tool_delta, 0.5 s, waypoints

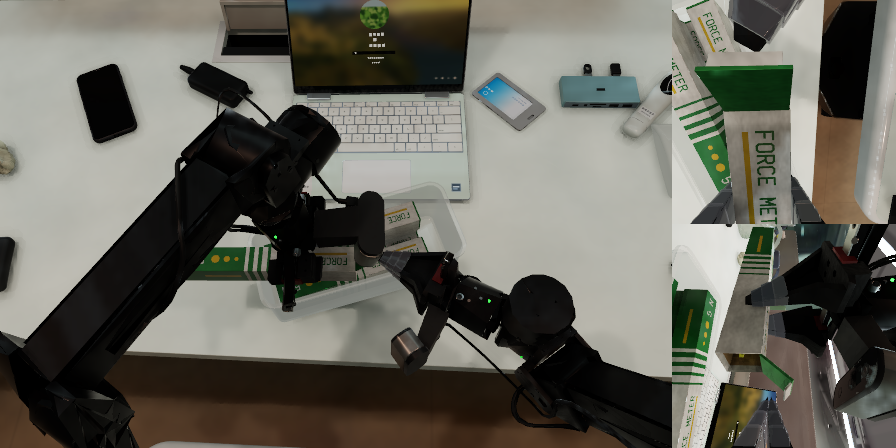R 15 653 281, -86 -1 52, 0 -100 -1, 0. L -79 668 287, 16 99 -2, -4 -2 -100, 32. Camera 850, -6 89 45, 100 7 0

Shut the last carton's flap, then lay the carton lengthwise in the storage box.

R506526511502501501500 L500500500500500500495
